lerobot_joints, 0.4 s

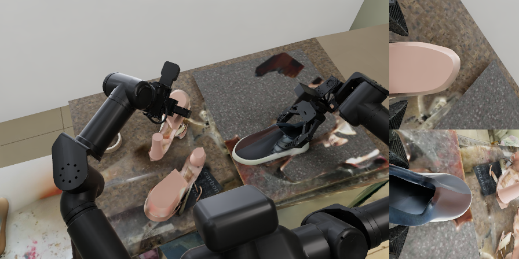R joints 49 -93 -54 -106 -45 22 80, 378 -324 80, -5 63 -77, 99 -8 -14, 83. L joints -101 20 -83 -69 111 68 26, 605 -7 92, 44 -31 -84, -64 -77 -5, 95. Camera -81 129 1017, 52 -16 -84, -30 -95 0
{"right_j1.pos": 49.4, "right_j2.pos": -92.6, "right_j3.pos": -54.1, "right_j4.pos": -105.9, "right_j5.pos": -44.7, "right_j6.pos": 21.9, "right_j7.pos": 80.0, "right_grip.pos": 88, "left_j1.pos": -101.3, "left_j2.pos": 19.8, "left_j3.pos": -82.5, "left_j4.pos": -68.7, "left_j5.pos": 111.0, "left_j6.pos": 68.1, "left_j7.pos": 25.8, "left_grip.pos": 100}

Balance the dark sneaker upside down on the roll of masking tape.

{"right_j1.pos": 48.1, "right_j2.pos": -93.4, "right_j3.pos": -55.3, "right_j4.pos": -105.1, "right_j5.pos": -46.8, "right_j6.pos": 24.1, "right_j7.pos": 82.0, "right_grip.pos": 45, "left_j1.pos": -103.7, "left_j2.pos": 24.8, "left_j3.pos": -79.7, "left_j4.pos": -73.7, "left_j5.pos": 119.4, "left_j6.pos": 70.5, "left_j7.pos": 31.3, "left_grip.pos": 100}
